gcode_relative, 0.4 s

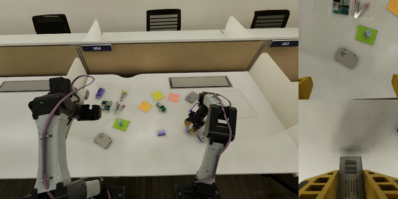R 333 -246 44, -23 39 -89, -87 -50 1, 27. L 277 271 314, 45 -2 -89, 0 -100 3, 90. Camera -82 -7 858, 62 0 -78, -2 -100 -2

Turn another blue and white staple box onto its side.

T1 G91 G1 X-0.3 Y0.0 Z-9.9 A0.0 B0.2 C0.0 S0.0
T2 G91 G1 X0.0 Y0.0 Z0.0 A0.0 B0.0 C0.0 S91.1
